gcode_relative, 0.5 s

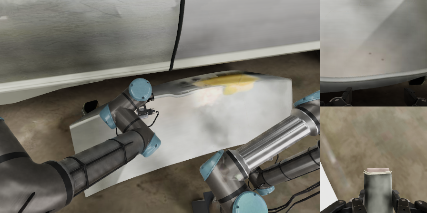R 215 -660 173, -9 -22 -97, -87 49 -3, 48. L 509 -42 503, 30 3 -95, -10 99 0, 87. Camera 74 -6 1432, 39 -14 -91, -16 -98 8

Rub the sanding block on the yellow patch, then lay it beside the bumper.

T1 G91 G1 X109.1 Y-18.3 Z100.8 A0.3 B-5.1 C12.6 S7.9
T2 G91 G1 X0.0 Y0.0 Z0.0 A0.0 B0.0 C0.0 S87.6
